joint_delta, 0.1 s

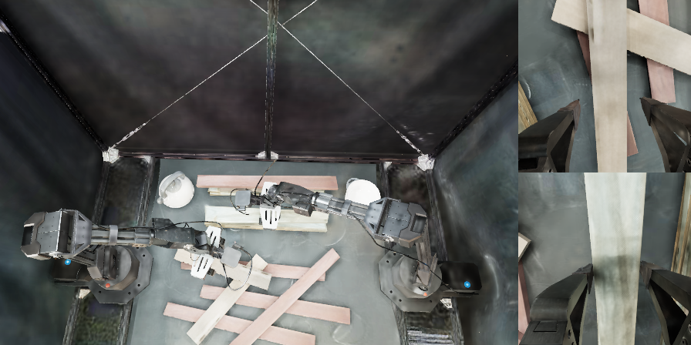R joints -23 25 -4 6 55 -25, 180 9 84, -1 26 -97, 100 0 -1, 46. L joints 8 -8 41 -9 43 31, 26 147 95, -9 -27 -96, -96 28 1, 62. Camera -190 11 1251, 41 1 -91, 3 -100 0

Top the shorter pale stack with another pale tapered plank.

R501504502499496500489 L497511507497483503501
